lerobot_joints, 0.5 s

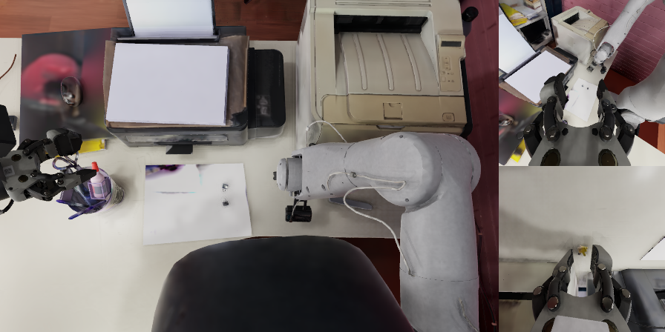R joints 22 -89 -68 -95 -86 -24 4, 382 -119 16, 17 -1 -99, 4 100 0, 33. L joints 103 -25 -134 -116 -27 -41 -67, 344 272 457, 38 -85 -36, -88 -46 16, 55. Camera 188 5 1017, 23 -1 -97, -4 -100 0
{"right_j1.pos": 22.1, "right_j2.pos": -88.9, "right_j3.pos": -67.9, "right_j4.pos": -95.4, "right_j5.pos": -85.6, "right_j6.pos": -24.3, "right_j7.pos": 4.5, "right_grip.pos": 27, "left_j1.pos": 103.0, "left_j2.pos": -25.1, "left_j3.pos": -133.5, "left_j4.pos": -115.6, "left_j5.pos": -27.3, "left_j6.pos": -40.8, "left_j7.pos": -66.9, "left_grip.pos": 46}

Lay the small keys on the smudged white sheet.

{"right_j1.pos": 21.5, "right_j2.pos": -88.9, "right_j3.pos": -68.1, "right_j4.pos": -94.8, "right_j5.pos": -85.7, "right_j6.pos": -24.2, "right_j7.pos": 4.5, "right_grip.pos": 0, "left_j1.pos": 103.0, "left_j2.pos": -25.1, "left_j3.pos": -133.5, "left_j4.pos": -115.6, "left_j5.pos": -27.3, "left_j6.pos": -40.8, "left_j7.pos": -66.9, "left_grip.pos": 46}
